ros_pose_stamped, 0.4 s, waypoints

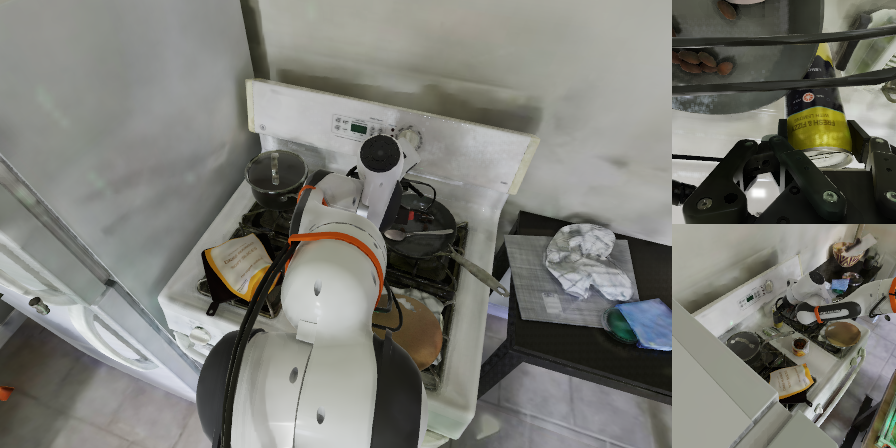R 822 79 127, 57 5 -82, -9 100 0, 57. Camera 152 -8 816, 59 18 -79, 29 -96 0
pose: {position: {x: 0.8216, y: 0.0794, z: 0.1266}, orientation: {x: -0.045, y: 0.952, z: 0.015, w: 0.301}}
gripper: {position: 0.0567}

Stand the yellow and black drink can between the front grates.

pose: {position: {x: 0.8316, y: 0.0805, z: 0.1226}, orientation: {x: -0.044, y: 0.952, z: 0.015, w: 0.301}}
gripper: {position: 0.0168}
